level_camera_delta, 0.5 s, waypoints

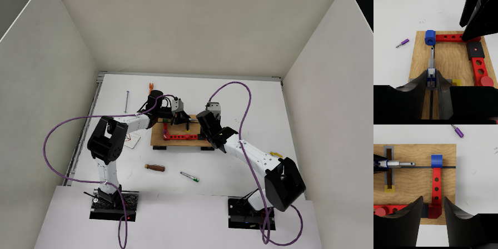R 101 857 433, -2 69 73, 100 3 0, 35. L 10 869 495, 98 21 1, 0 2 -100, 16. Camera 984, 0 88 47, 100 0 0

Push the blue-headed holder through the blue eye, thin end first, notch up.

R503513507498501499501 L502508504499499500484
